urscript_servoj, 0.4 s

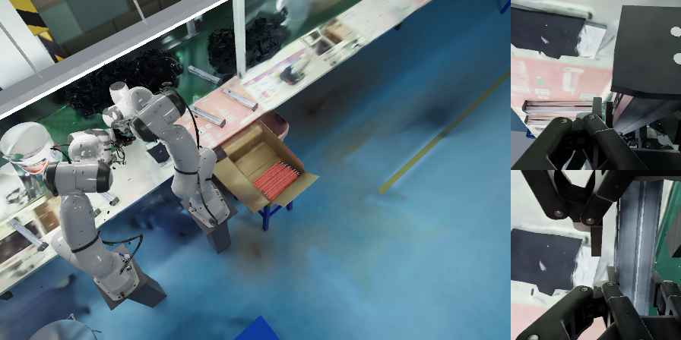R joints 20 8 -15 -133 9 140 76, 511 -210 131, -2 7 -100, 98 20 0, 31. L joints 110 -27 -143 -120 -97 138 119, 505 -172 140, 13 -71 -69, 98 19 0, 60. Camera -677 -28 1675, 34 -30 -89, -64 -76 1
servoj([0.3519, 0.1425, -0.2553, -2.3193, 0.1646, 2.4353, 1.3185]) # right
rq_move(165) # right
servoj([1.9167, -0.4639, -2.4957, -2.0919, -1.6941, 2.4077, 2.0685]) # left
rq_move(81) # left

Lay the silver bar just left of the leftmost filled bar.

servoj([0.3523, 0.1463, -0.2607, -2.3131, 0.1668, 2.4330, 1.3217]) # right
rq_move(255) # right
servoj([1.9139, -0.4693, -2.4965, -2.0923, -1.6974, 2.4195, 2.0659]) # left
rq_move(82) # left
